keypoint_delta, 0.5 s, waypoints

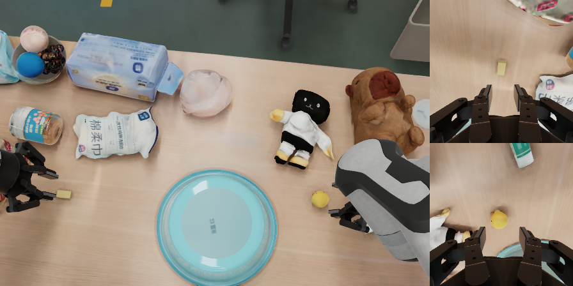R 242 933 151, -36 93 6, -19 -1 -98, 47. L -331 937 178, 41 91 -4, 1 4 100, 32. Camera 1020, 0 96 27, 100 0 0

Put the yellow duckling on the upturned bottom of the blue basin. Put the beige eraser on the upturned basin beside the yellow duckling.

R500500504503500505506501495 L491501503496501498486505499
